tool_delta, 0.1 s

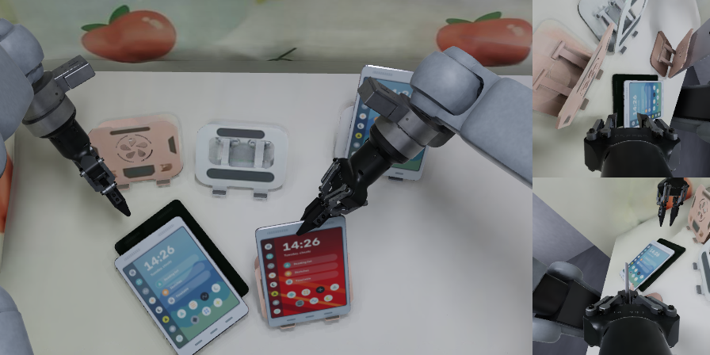R 51 1092 269, -66 53 -53, -14 61 78, 7. L -230 1181 328, 45 74 -51, 44 -68 -59, 39. Camera 1256, 0 95 30, 100 0 0

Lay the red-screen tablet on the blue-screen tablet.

R509488495500501501493 L500500500500500500501
